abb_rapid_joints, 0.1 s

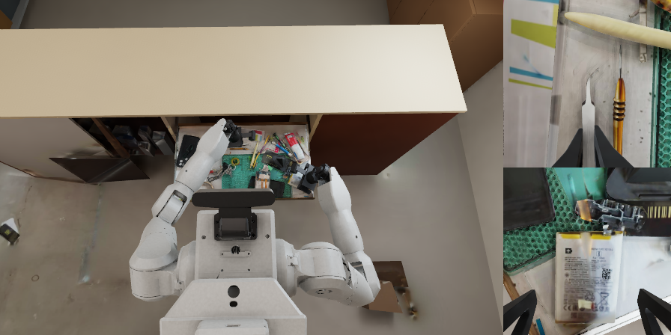R joints 16 -33 1 112 36 -36 78, 398 -283 45, 15 32 -93, 91 -42 0, 84. L joints 29 14 -39 -73 -45 26 78, 607 12 12, 3 -27 -96, -100 4 -4, 9. Camera 1 -36 1404, 32 -1 -95, -2 -100 0
T_ROB_R: MoveAbsJ [15.7,-32.5,0.8,112.2,35.8,-35.7,78.0], vmax, fine, tool0;
T_ROB_R: g_MoveTo 83.8;
T_ROB_L: MoveAbsJ [28.5,14.0,-38.9,-72.9,-44.7,26.1,77.9], vmax, fine, tool0;
T_ROB_L: g_MoveTo 9.2;

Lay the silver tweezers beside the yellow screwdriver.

T_ROB_R: g_MoveTo 84.1;
T_ROB_L: MoveAbsJ [28.4,14.2,-39.0,-73.4,-44.8,26.0,77.7], vmax, fine, tool0;
T_ROB_L: g_MoveTo 21.5;
